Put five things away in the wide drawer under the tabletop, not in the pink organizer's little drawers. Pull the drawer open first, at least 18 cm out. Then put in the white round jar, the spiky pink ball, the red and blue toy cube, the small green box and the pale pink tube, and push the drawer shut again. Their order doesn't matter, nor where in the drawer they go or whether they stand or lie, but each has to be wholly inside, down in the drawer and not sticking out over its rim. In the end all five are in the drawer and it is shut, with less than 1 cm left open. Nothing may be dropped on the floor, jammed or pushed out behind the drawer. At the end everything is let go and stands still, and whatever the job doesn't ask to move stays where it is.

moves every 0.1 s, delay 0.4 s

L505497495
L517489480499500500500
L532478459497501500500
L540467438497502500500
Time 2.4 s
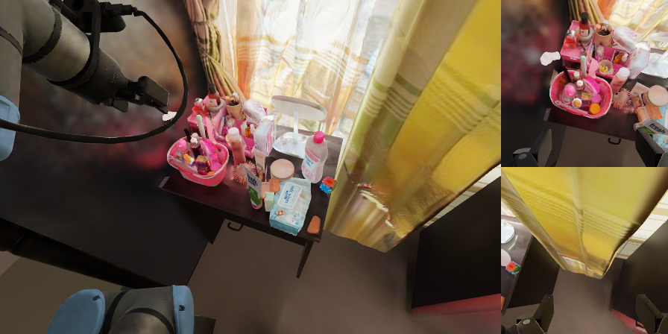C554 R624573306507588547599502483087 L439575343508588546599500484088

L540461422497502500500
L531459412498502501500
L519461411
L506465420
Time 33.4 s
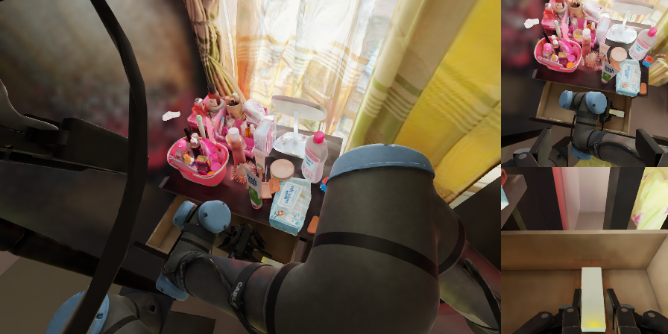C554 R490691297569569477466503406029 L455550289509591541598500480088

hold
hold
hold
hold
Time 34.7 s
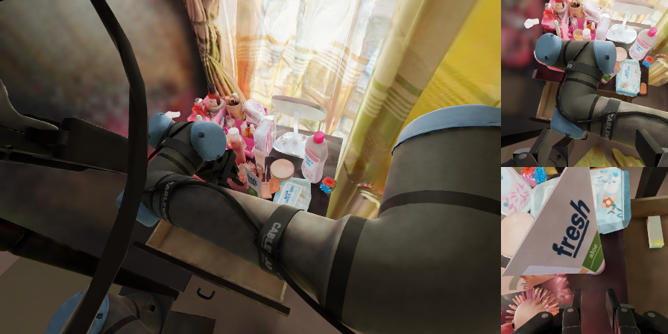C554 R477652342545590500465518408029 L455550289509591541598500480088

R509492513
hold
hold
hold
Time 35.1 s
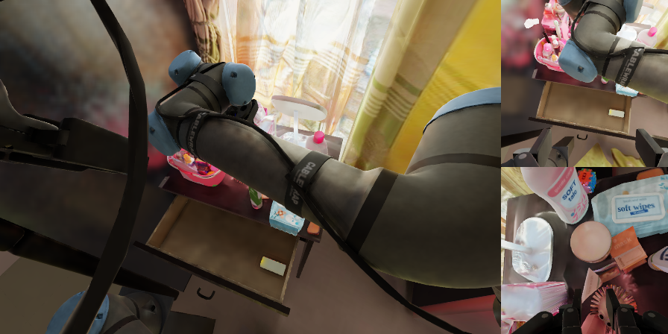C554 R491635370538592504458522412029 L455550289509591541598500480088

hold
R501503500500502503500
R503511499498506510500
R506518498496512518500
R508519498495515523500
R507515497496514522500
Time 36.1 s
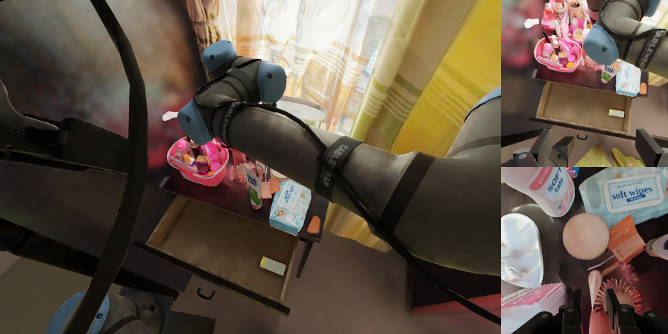C554 R494643369511599495439502420029 L455550289509591541598500480088

hold
hold
R500505499
R500510499
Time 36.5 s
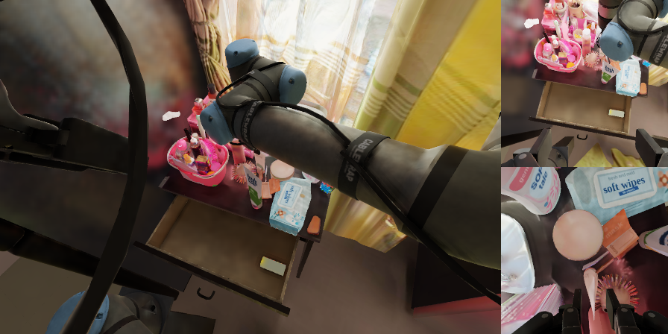C554 R494643369507600494438500422029 L455550289509591541598500480088

R501514498
R501516498
R501516498
R500517499
R500513499
R500509499
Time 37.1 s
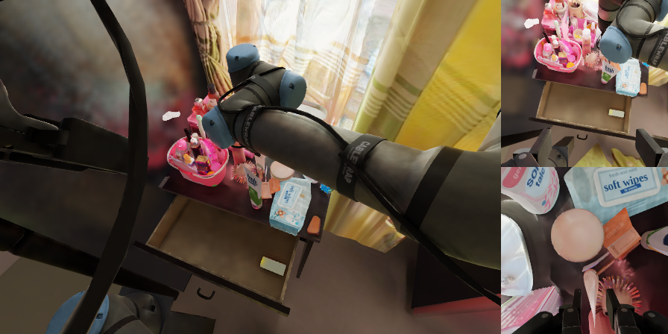C554 R495647368507600494438500422029 L455550289509591541598500480088

R500504499
R500503499
R500502499500500500481
R500503499500500500481
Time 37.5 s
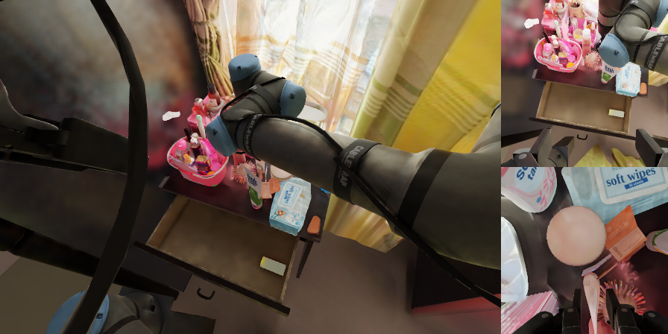C554 R495652368507600494438500422029 L455550289509591541598500480088

R500502499500500500470
R500501500500500500484
R500501499500500500489
R500501499500500500490
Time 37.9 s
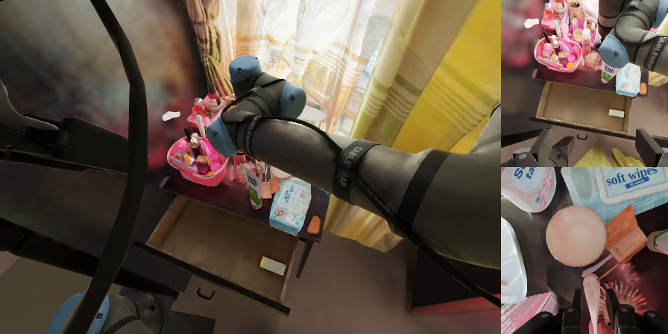C554 R495652368507600494438500422015 L455550289509591541598500480088

R500501499500500500490
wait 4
R500495500
R500491500
R500487500
R499485501
R499484501
R500484501
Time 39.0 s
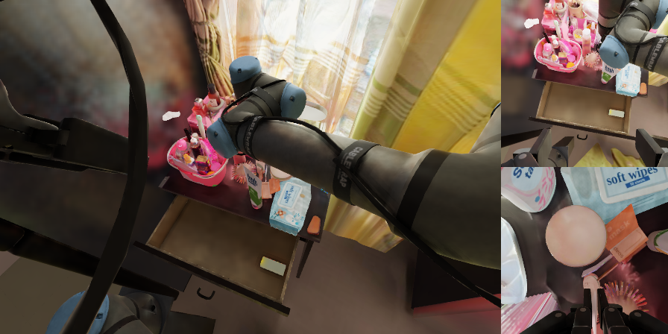C554 R495652368507600494438500422009 L455550289509591541598500480088

R500484501
R500484502
R500484502
R500484502
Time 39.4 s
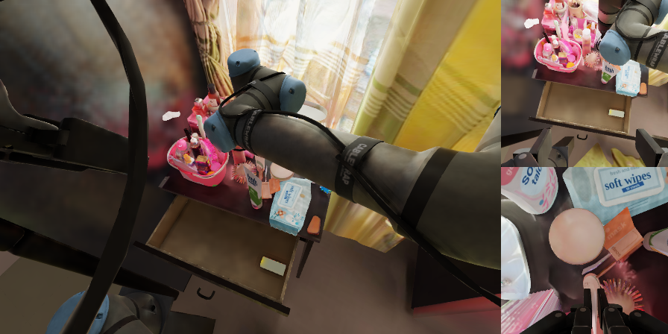C554 R495647368507600494438500422009 L455550289509591541598500480088

R500489501
R500493501
R500497500
R500497500
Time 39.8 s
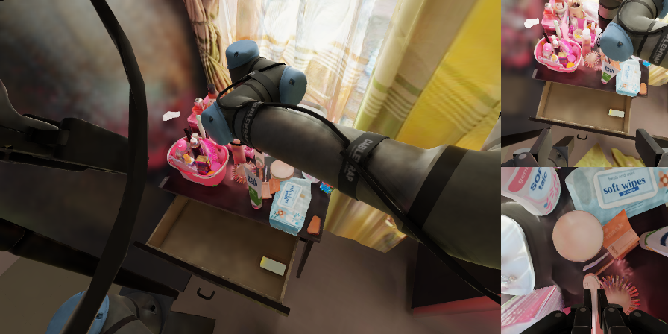C554 R495642369507600494437500422009 L455550289509591541598500480088

R500497500
R500497500
R500498500
hold
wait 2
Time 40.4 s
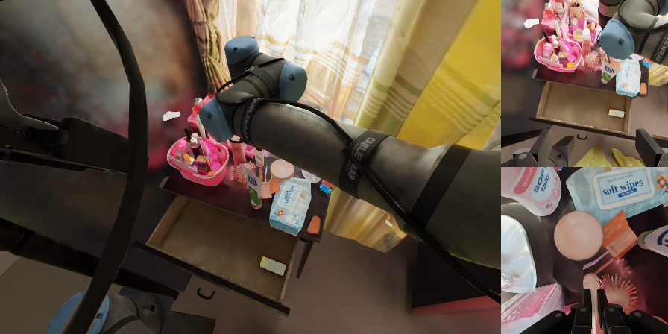C554 R494641369507600494437500422009 L455550289509591541598500480088

R478488483498498505490
R431461441494493515490
R393434398490489523490
R422450422493492517490
R452465445494494511490
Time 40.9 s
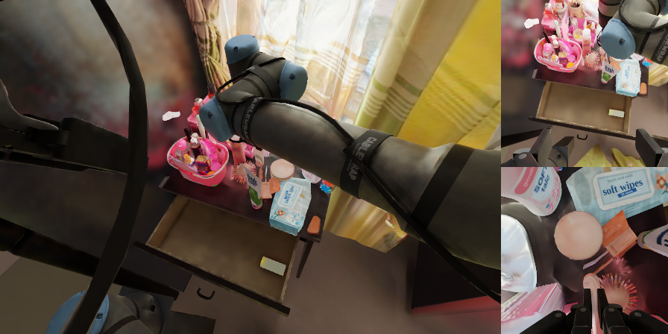C554 R493640368506600494438499422009 L455550289509591541598500480088

R483488479498498504490
R487490483498498503490
hold
hold
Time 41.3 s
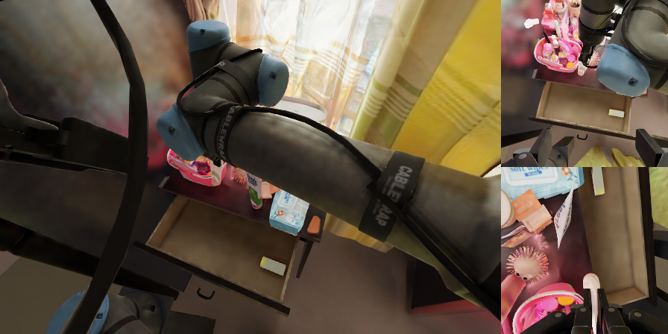C554 R464622340485597483449478417009 L455550289509591541598500480088

hold
hold
R500525486496501494490
R506582449486502477490
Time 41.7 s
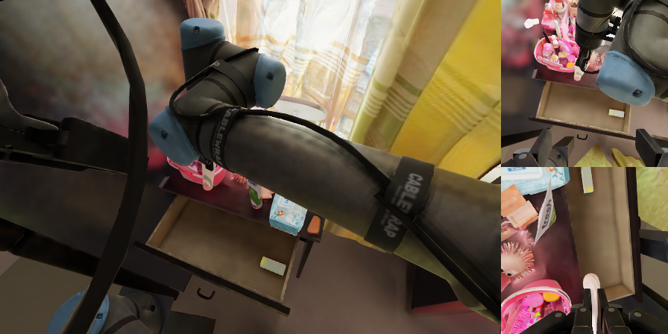C554 R462621337484597482450476417009 L455550289509591541598500480088

R523641402476504456490
R521607423482503465490
R538600415485503460490
R550587416488501457490
R544573427490501463490
R528535461495500478490
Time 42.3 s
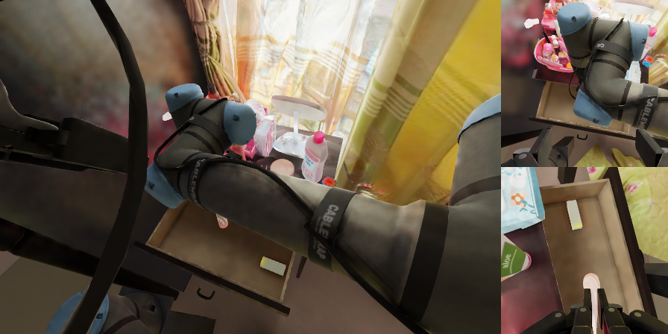C554 R468657312520590461439481423009 L455550289509591541598500480088

R511512486499500492490
R508509489499500494490
hold
hold
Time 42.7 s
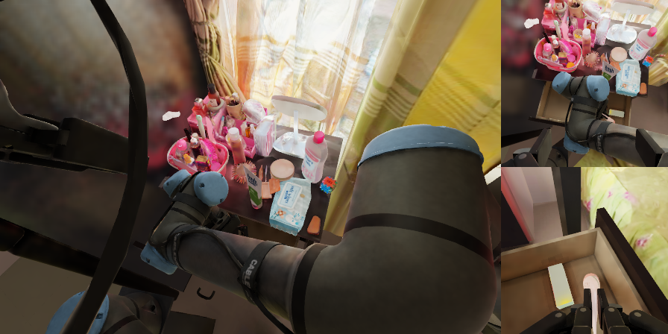C554 R481679290551571452433497426009 L455550289509591541598500480088

hold
R500503500
R500506500
R500510500
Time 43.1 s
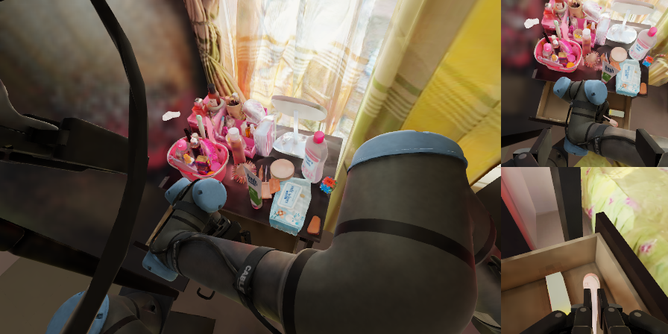C554 R482681287554568451433500426009 L455550289509591541598500480088

R501512499
R501510499
R501508499
R498508502
R495509504
R493509507
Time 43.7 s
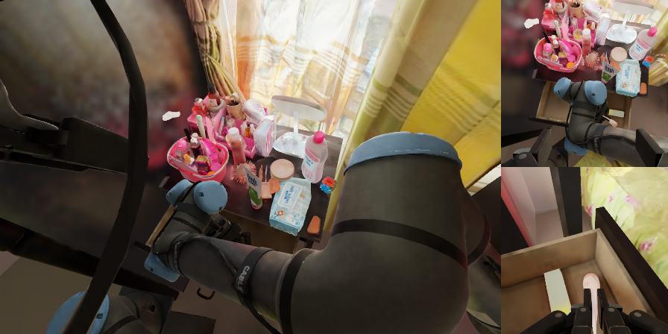C554 R482684288554568451433500426009 L455550289509591541598500480088

R493509507
R494510507
R494510507
R494511507
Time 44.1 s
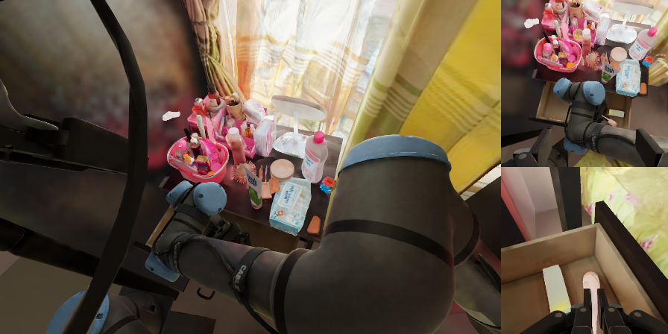C554 R481686289554568451433500426009 L455550289509591541598500480088

R495511506
R495512505
R496512505
R495512505
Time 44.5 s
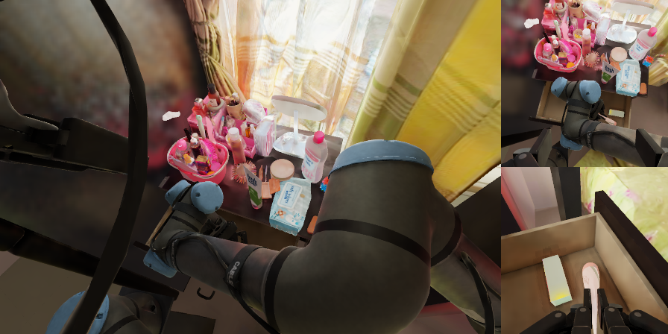C554 R478690291554568451433500426010 L455550289509591541598500480088

R496512505
R496512505
R497511505
R497507504
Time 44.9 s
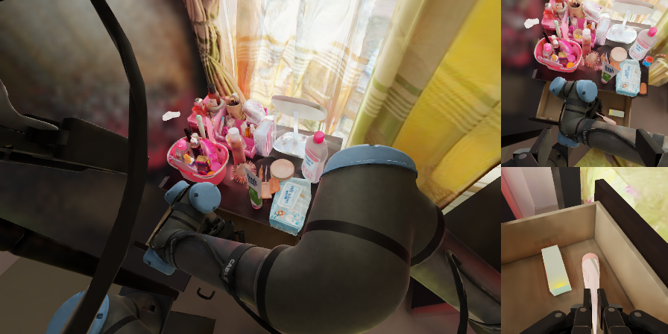C554 R476693293554568451433500426010 L455550289509591541598500480088

R498504503
R499502502
R500502501
R500502501500499500516
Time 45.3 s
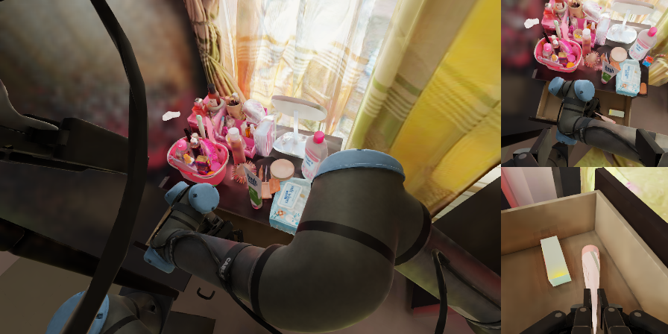C554 R474696294554568451433500426009 L455550289509591541598500480088

R501502501500499500516
R501502501500500500516
R500501500500500500509
hold
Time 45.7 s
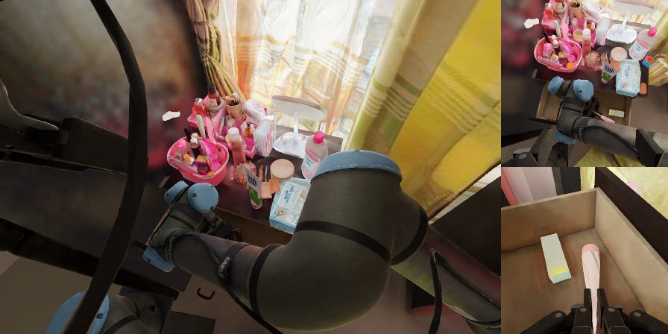C554 R474696295555568451433500426013 L455550289509591541598500480088

hold
hold
hold
hold
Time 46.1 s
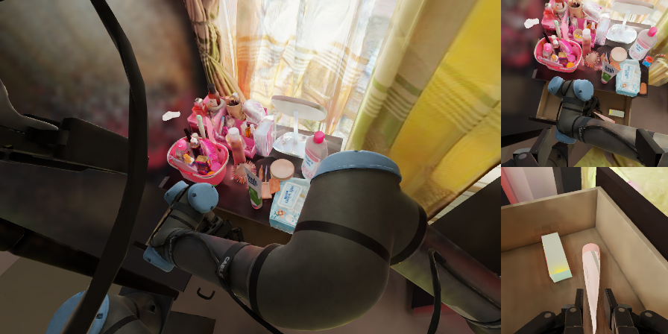C554 R474696295555568451433500425025 L455550289509591541598500480088

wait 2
R500496499500500500540
R500491499500500500540
R500487500500500500540
R500485500500500500540
R499486500500500500538
R499485500500500501526
R499485501500500501515
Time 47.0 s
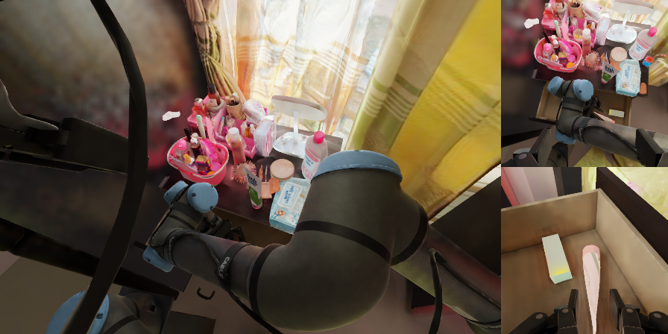C554 R474694295555568451433500425055 L455550289509591541598500480088

R499485500
R500490500
R499494500
R499497500
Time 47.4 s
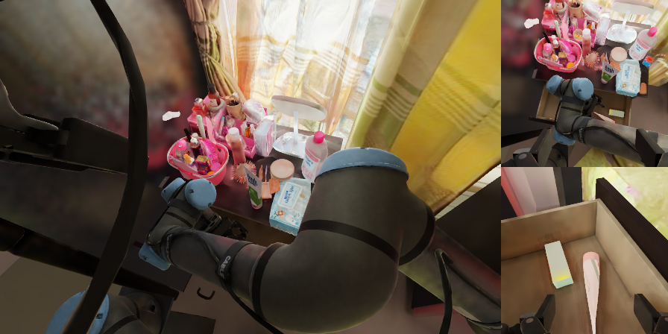C554 R474689295555568451434500425087 L455550289509591541598500480088

R499498500
R499498500
hold
hold
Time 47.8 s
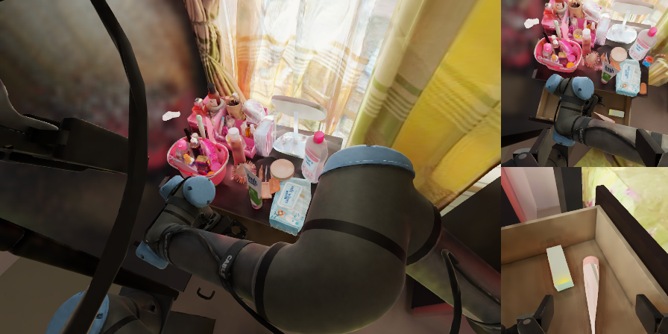C554 R474688295555568451433500425087 L455550289509591541598500480088

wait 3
R501496502501500500500
R502486504504501502500
R505471508508502505500
R510457511512503508500
R515446515515504511500
R521438515517505513500
R527433515519507514500
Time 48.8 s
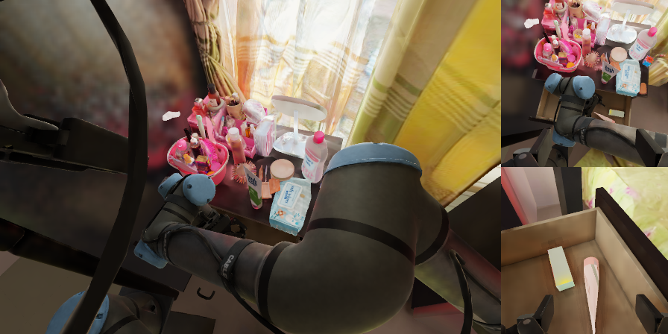C554 R475681296551573455432502426087 L455550289509591541598500480088

R533432513520508515500
R538434511521509516500
R542438508521510516500
R543445506519511516500
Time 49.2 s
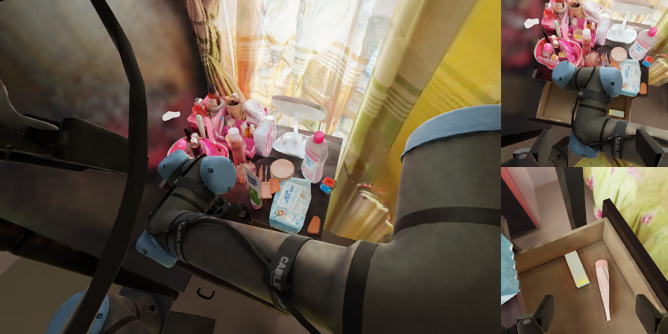C554 R481661301537587468428505431087 L455550289509591541598500480088

R543453505517510515500
R540461503515509514500
R535470501513508512500
R527479501509507509500
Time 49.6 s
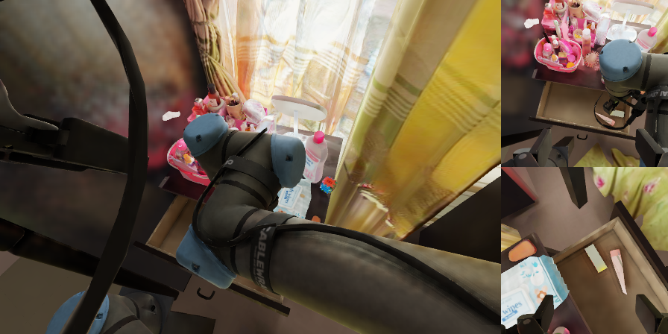C554 R495637304515598489418507443087 L455550289509591541598500480088

R518489501506505506500
R509496501502502502500
R503501500
hold
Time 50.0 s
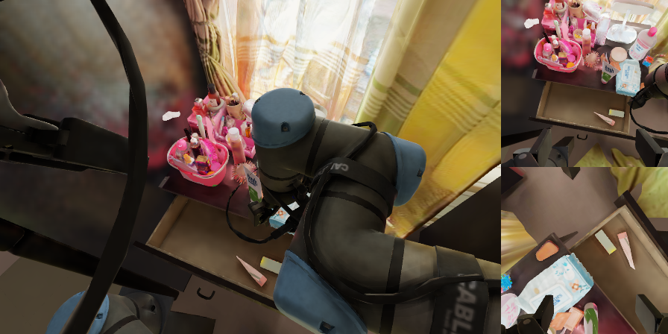C554 R509624305498600506412501453087 L455550289509591541598500480088

hold
hold
hold
hold
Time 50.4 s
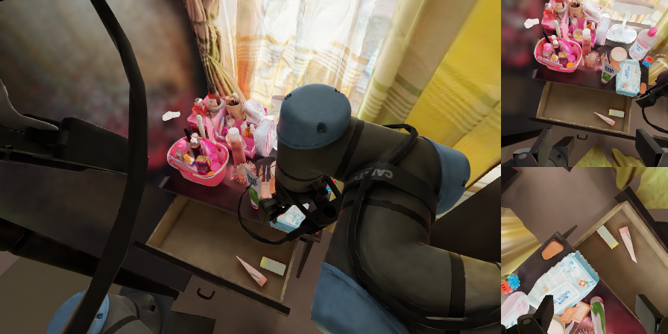C554 R510623305497600507411501454087 L455550289509591541598500480088

hold
R500504512502502500500
R502515541507507501500
R507527576512513502500
R516535596516518502500
R523535592515518501500
